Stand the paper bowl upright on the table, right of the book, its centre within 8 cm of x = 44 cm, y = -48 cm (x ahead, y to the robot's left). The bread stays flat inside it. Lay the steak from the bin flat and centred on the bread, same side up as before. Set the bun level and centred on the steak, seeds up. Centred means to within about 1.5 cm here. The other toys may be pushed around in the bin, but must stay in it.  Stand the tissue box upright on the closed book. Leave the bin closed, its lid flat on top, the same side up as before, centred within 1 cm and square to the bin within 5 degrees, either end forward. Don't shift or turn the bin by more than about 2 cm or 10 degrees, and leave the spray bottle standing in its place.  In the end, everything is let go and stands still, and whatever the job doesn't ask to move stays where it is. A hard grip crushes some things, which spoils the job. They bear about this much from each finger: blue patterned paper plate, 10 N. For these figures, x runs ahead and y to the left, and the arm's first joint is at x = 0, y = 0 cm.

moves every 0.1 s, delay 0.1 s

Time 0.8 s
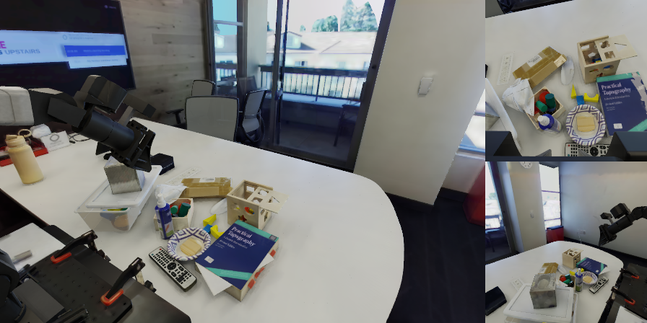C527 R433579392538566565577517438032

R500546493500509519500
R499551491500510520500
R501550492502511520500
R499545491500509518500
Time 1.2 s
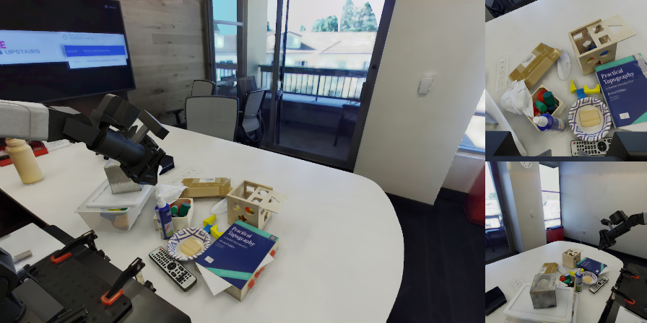C527 R437588390536568563566529431032

R498550489499510521500
R500550491501511521500
R498544491501509519500
R496549489501510521500
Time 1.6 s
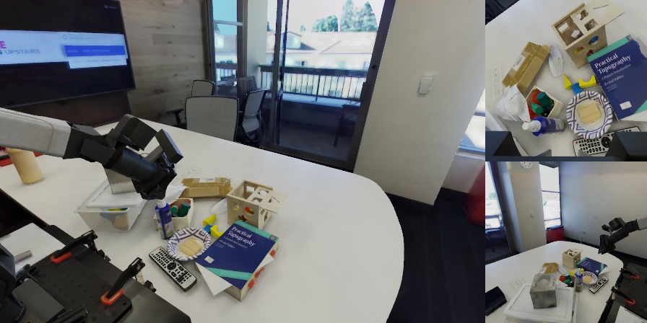C527 R441599388534572561553539425032

R498550490502511521500
R496544490501509519500
R494548488501510521500
R496548489502511521500
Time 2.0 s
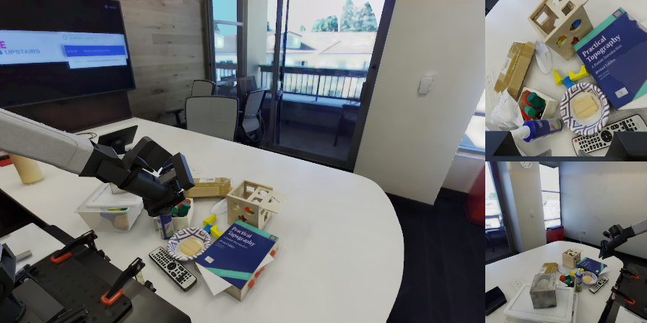C527 R445609386531574559538547421032

R495542490502510519500
R492546488501511521500
R495547489503512521500
R494540490502510519500
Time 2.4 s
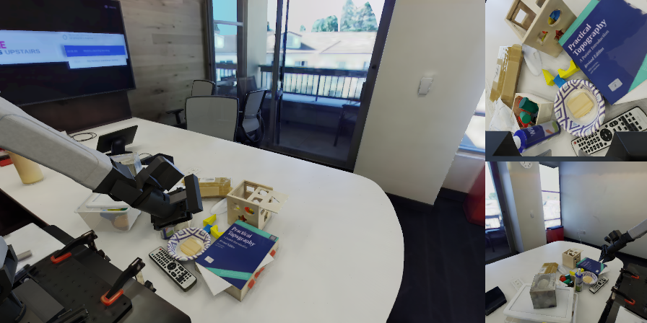C527 R448619385528576559523554419032

R490545489501510521500
R491546492501509521500
R491539493501507517500
R491539496500506516500
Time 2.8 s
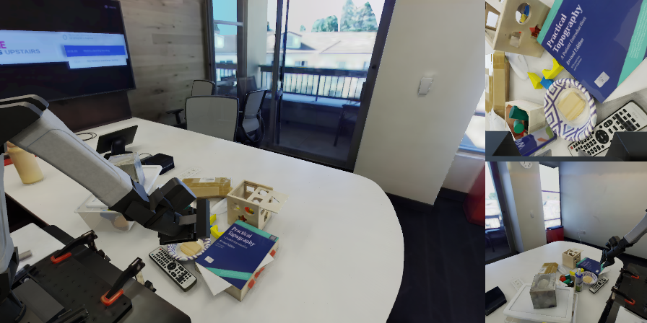C527 R450631382522579557505557418032

R495535502500504513500
R493531501500503513500
R493529501499502511500
R496525504499501509500
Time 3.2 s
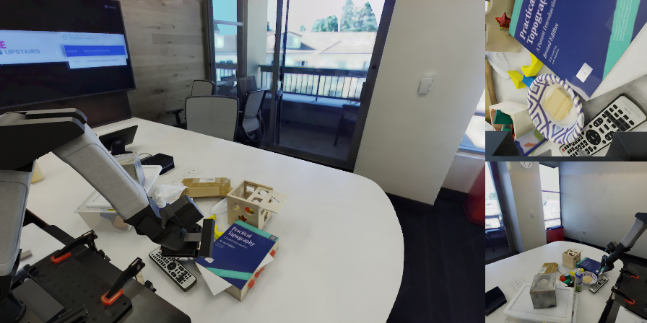C527 R449641382516582555496556417032

R497525505499500508500
R494523504499499508500
R492521503499499507500
R492518503499499507500
